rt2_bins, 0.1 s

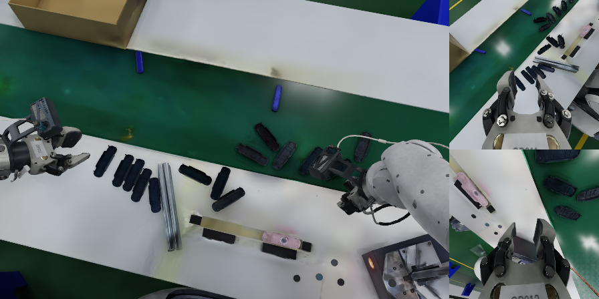R 429 -232 101, 6 16 -99, 87 -48 -2, 37. L 382 342 201, 54 -62 -56, -76 -66 -1, 40. Camera 135 -21 975, 37 9 -92, 23 -97 0

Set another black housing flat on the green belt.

0 133 121 128 130 126 120 181 129 123 125 131 131 121 176
